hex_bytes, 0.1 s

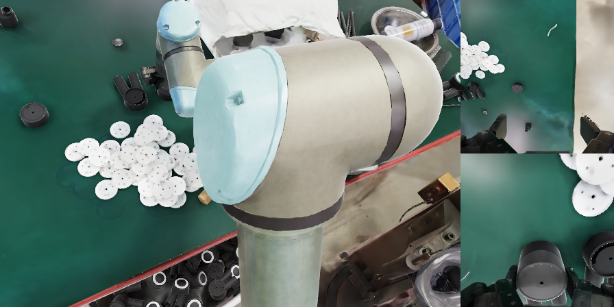R -58 741 625, -11 94 33, -95 0 -30, 58. L -385 334 187, -14 86 49, -95 1 -30, 87. Camera 781, 12 86 50, 99 -14 0

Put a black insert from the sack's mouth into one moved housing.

7EB7FF7ED8017F57FD7C880080080080080080000D
